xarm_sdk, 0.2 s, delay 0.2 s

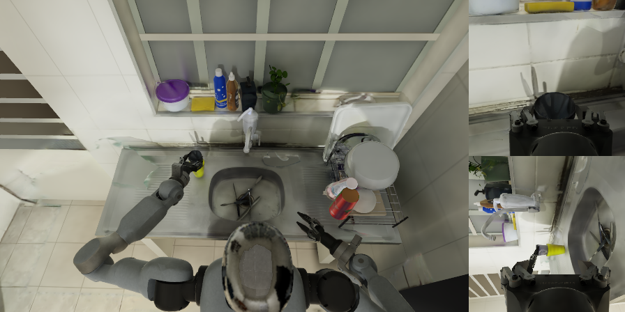R 303 -205 193, 69 70 -17, -12 -12 -98, 85. L 623 269 166, 88 -18 -43, -20 -98 0, 70. Camera -101 30 1287, 54 3 -84, 3 -100 -2
right.set_servo_cartesian([303.1, -205.2, 192.9, -99.9, -0.1, -44.7])
right.set_gripper_position(709)
left.set_servo_cartesian([623.2, 269.2, 166.0, 179.7, -64.3, -11.3])
left.set_gripper_position(581)

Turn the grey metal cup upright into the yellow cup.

right.set_servo_cartesian([303.3, -205.3, 193.1, -100.0, -0.1, -44.6])
right.set_gripper_position(719)
left.set_servo_cartesian([622.2, 269.2, 126.8, 179.5, -64.0, -11.2])
left.set_gripper_position(415)
